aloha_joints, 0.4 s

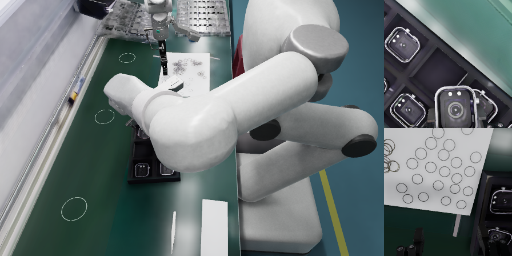R joints 98 49 -120 -101 -27 -47 52, 380 -209 117, 0 0 -100, -26 96 1, 60. L joints -93 38 122 -94 -27 -2 -52, 352 99 100, -18 -37 -91, -78 62 -10, 44. Camera 199 689 818, 5 -64 -77, -100 -8 0
[-1.627, 0.663, 2.121, -1.639, -0.472, -0.035, -0.902, 0.62, 1.716, 0.848, -2.098, -1.765, -0.477, -0.818, 0.913, 0.85]

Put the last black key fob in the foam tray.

[-1.557, 0.767, 2.057, -1.596, -0.584, 0.095, -0.860, 0.40, 1.716, 0.848, -2.098, -1.765, -0.477, -0.818, 0.913, 0.85]
